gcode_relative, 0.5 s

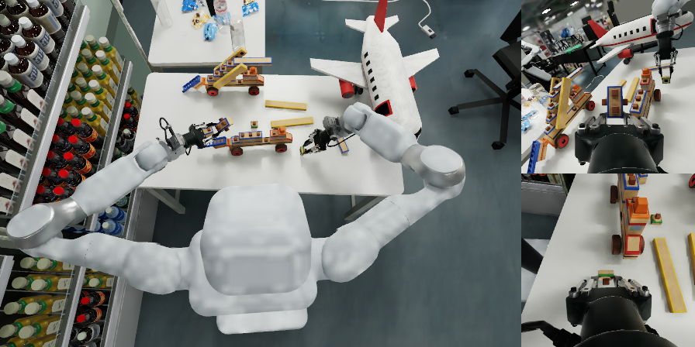R 461 -232 49, -3 53 -85, 100 3 -2, 31. L 514 109 193, 53 -69 -49, -85 -43 -32, 31. Camera -27 -25 1216, 32 -1 -95, -6 -100 -1

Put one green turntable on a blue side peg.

T1 G91 G1 X-2.2 Y66.5 Z41.3 A7.2 B6.2 C-15.3 S0.0
T2 G91 G1 X0.1 Y0.0 Z0.3 A0.0 B0.0 C0.0 S0.0
